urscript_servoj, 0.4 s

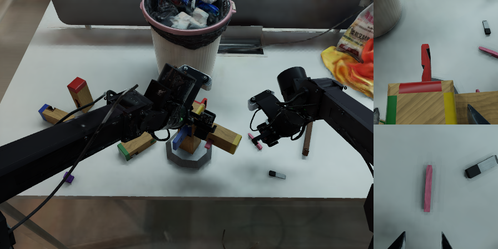R joints 11 113 92 -53 -6 -20, 431 -195 76, 21 14 -97, 54 -84 -1, 29. L joints -38 104 88 -29 -9 -6, 418 20 179, 62 -31 -72, -45 -89 -1, 75. Camera -2 12 716, 58 2 -81, 6 -100 2
servoj([0.1911, 1.9644, 1.6034, -0.9178, -0.1008, -0.3470]) # right
rq_move(171) # right
servoj([-0.6686, 1.8188, 1.5327, -0.5049, -0.1492, -0.1021]) # left
rq_move(38) # left

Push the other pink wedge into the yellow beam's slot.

rq_move(173) # right
servoj([-0.6697, 1.8095, 1.5408, -0.5027, -0.1488, -0.1040]) # left
rq_move(37) # left
